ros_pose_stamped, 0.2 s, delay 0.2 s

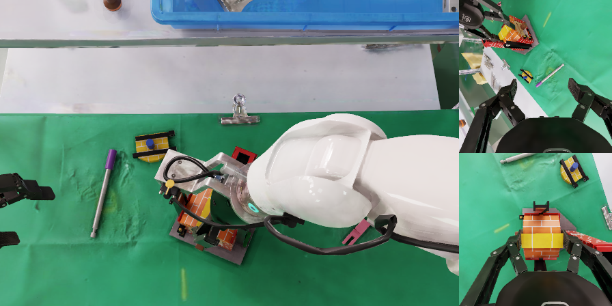R 426 50 112, 12 30 -95, 93 -36 1, 71. L 388 286 208, 19 -55 -81, -55 63 -55, 92. Camera 249 10 891, 33 1 -94, 2 -100 0
right_pose: {position: {x: 0.4259, y: 0.0496, z: 0.1118}, orientation: {x: -0.814, y: -0.557, z: -0.137, w: 0.089}}
right_gripper: {position: 0.0711}
left_pose: {position: {x: 0.3880, y: 0.2857, z: 0.2082}, orientation: {x: -0.305, y: 0.902, z: -0.305, w: 0.004}}
left_gripper: {position: 0.0921}

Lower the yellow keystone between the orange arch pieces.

right_pose: {position: {x: 0.4263, y: 0.0494, z: 0.1118}, orientation: {x: -0.814, y: -0.557, z: -0.137, w: 0.090}}
right_gripper: {position: 0.0838}
left_pose: {position: {x: 0.3879, y: 0.2858, z: 0.2081}, orientation: {x: -0.306, y: 0.902, z: -0.304, w: 0.003}}
left_gripper: {position: 0.0923}
